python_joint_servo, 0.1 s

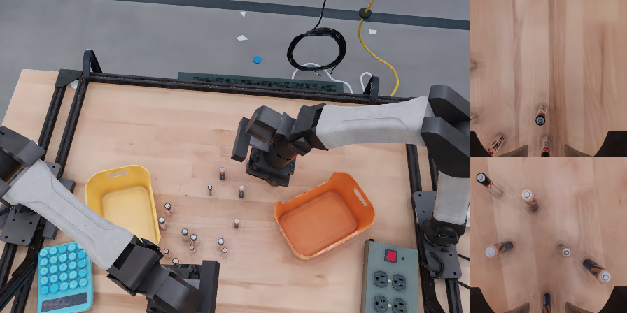R joints -22 111 73 -34 -3 -9, 109 -94 32, 4 32 -95, 99 -13 -1, 43. L joints -23 113 74 -35 -9 -26, -178 120 30, 0 -32 -95, -100 2 -1, 44. Camera -307 -7 967, 44 1 -90, 7 -100 2
right.servo_j([-0.388, 1.940, 1.280, -0.591, -0.059, -0.159])
right.gripper.move(0.043)
left.servo_j([-0.393, 1.968, 1.290, -0.602, -0.157, -0.459])
left.gripper.move(0.044)

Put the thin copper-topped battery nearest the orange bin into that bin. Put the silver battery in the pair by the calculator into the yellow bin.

right.servo_j([-0.388, 1.940, 1.280, -0.592, -0.059, -0.159])
right.gripper.move(0.044)
left.servo_j([-0.392, 1.965, 1.291, -0.599, -0.158, -0.458])
